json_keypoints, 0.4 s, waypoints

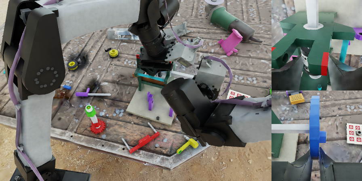R 291 -104 92, 93 -22 -30, -23 -97 0, 11. L 363 39 109, 10 -31 -95, -96 24 -17, 43. Camera -82 1 558, 61 15 -78, 15 -99 -8
{"right": {"points": [179.3, -77.9, 127.7, 294.4, -89.0, 92.3, 287.4, -119.0, 92.2]}, "left": {"points": [351.6, 76.4, 222.3, 333.0, 46.9, 103.2, 393.4, 32.1, 114.2]}}

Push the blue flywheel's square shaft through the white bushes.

{"right": {"points": [177.5, -63.7, 129.6, 291.6, -72.8, 92.0, 288.0, -92.4, 91.2]}, "left": {"points": [351.6, 76.3, 222.2, 353.8, 41.8, 106.8, 372.9, 37.1, 110.3]}}
